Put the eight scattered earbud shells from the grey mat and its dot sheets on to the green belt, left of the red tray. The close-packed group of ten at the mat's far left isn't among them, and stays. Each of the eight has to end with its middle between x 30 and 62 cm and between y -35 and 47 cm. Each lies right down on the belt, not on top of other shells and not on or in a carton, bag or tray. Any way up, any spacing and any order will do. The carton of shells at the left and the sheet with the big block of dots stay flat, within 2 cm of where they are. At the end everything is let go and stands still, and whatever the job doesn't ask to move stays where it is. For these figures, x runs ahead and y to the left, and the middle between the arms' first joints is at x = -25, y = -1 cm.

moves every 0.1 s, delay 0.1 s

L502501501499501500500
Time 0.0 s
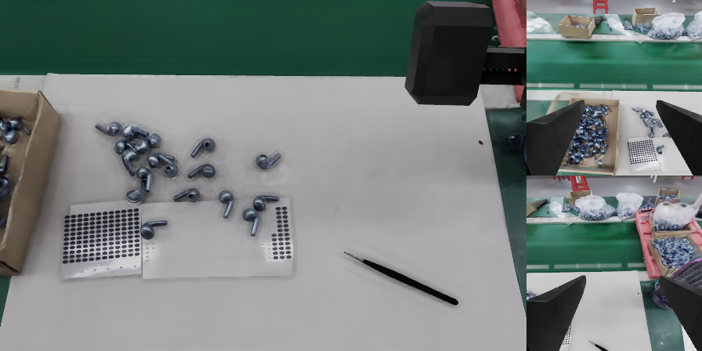C565 R547584319502561579600500497086 L430588318501565576600499500086

L506503505497503501500
L512508511494506503500
L519513516490509505500
L525518519487512506500
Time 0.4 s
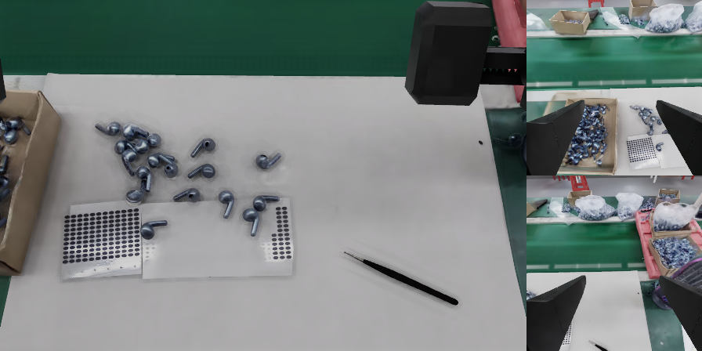C565 R547584319502561579600500497086 L434590321503570572600501494086

L531522520485515507500
L536528521484517508500
L541533519483519509500
L544538517482520509500
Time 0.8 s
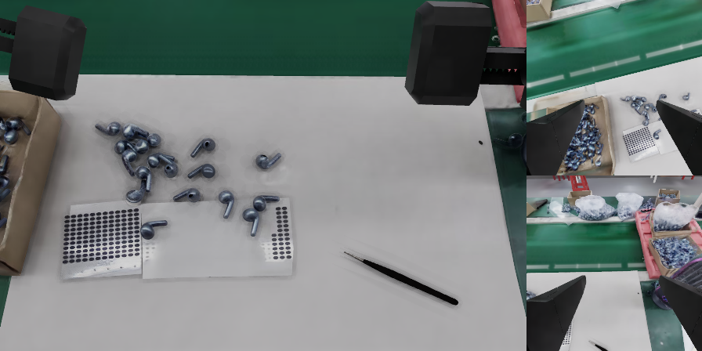C565 R547584319502561579600500497086 L447601329509584553596507472086

L545540513482520509500
L546543508483521509500
L545544503483521510500
L542543499484520509500
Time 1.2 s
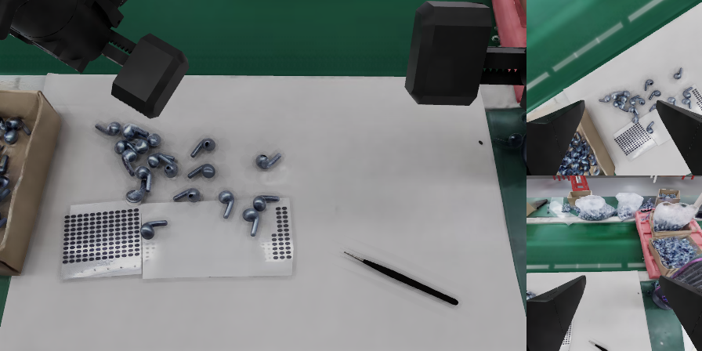C565 R547584319502561579600500497086 L465618333510596528582508444086

L538540496486518508500
L532536494488515507500
L526531493490513506500
L519523494493510504500
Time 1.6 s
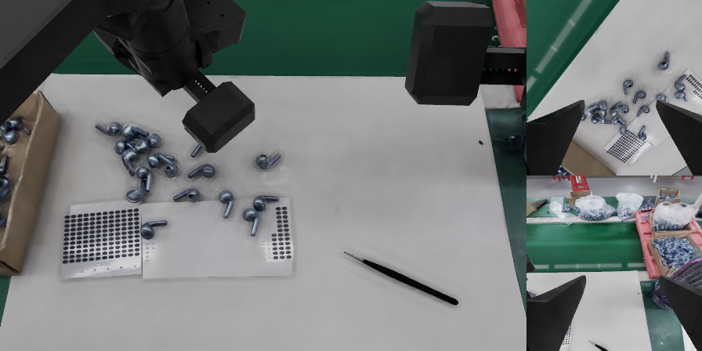C565 R547584319502561579600500497086 L479634331503600506566503425086

L511513496496506502500
L504504499
hold
hold
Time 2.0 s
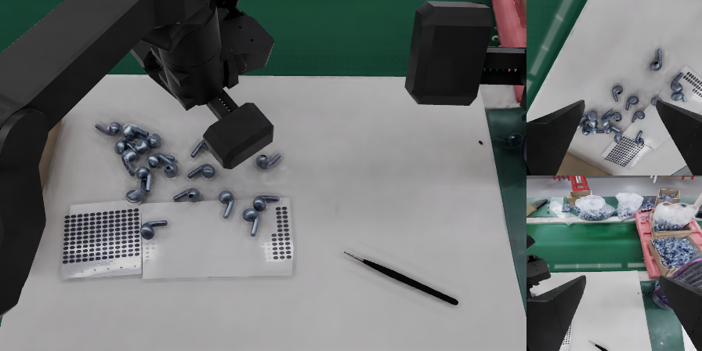C565 R547584319502561579600500497086 L483639329500600501560501420086

hold
hold
L500504501500500500460
L500508501500500500460
L500511501500500501460
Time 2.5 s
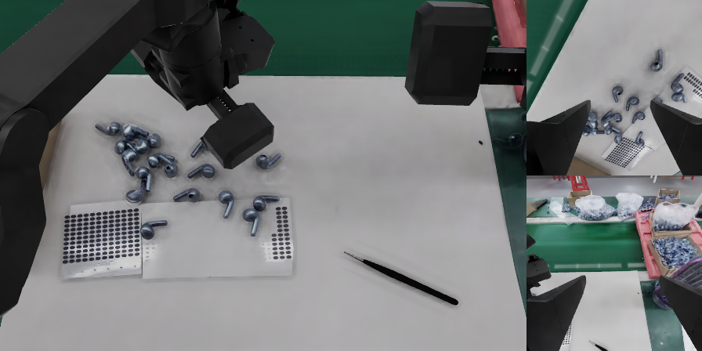C565 R547584319502561579600500497086 L483640329500600501560501420061

L500511500500500501478
L500511500
L499511501
L499511501
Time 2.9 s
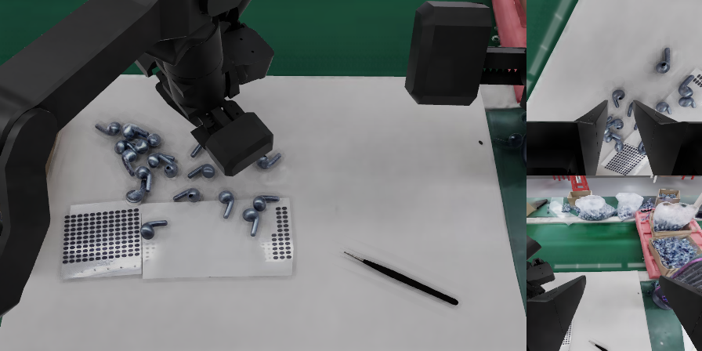C565 R547584319502561579600500497086 L483645330500600501560501420028

L500511500
L500512500
L500511500
L500508500
